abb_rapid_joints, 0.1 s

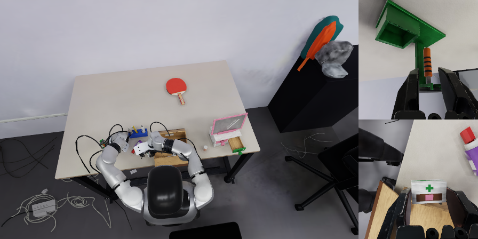R joints -92 -2 84 37 32 38 62, 279 111 76, -5 29 -96, 91 40 8, 40. L joints -91 57 -126 24 4 18 -59, 344 346 74, 20 62 -76, -95 31 1, 23. Camera -134 -40 1051, 54 -2 -84, -5 -100 -1
T_ROB_R: MoveAbsJ [-92.4,-2.3,83.7,37.4,32.2,37.9,62.0], vmax, fine, tool0;
T_ROB_R: g_MoveTo 40.2;
T_ROB_L: MoveAbsJ [-91.0,57.3,-126.3,24.5,3.7,17.6,-59.2], vmax, fine, tool0;
T_ROB_L: g_MoveTo 23.3;

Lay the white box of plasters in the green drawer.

T_ROB_R: MoveAbsJ [-95.5,-12.1,78.1,30.9,38.1,46.7,63.8], vmax, fine, tool0;
T_ROB_R: g_MoveTo 0.0;
T_ROB_L: g_MoveTo 24.2;
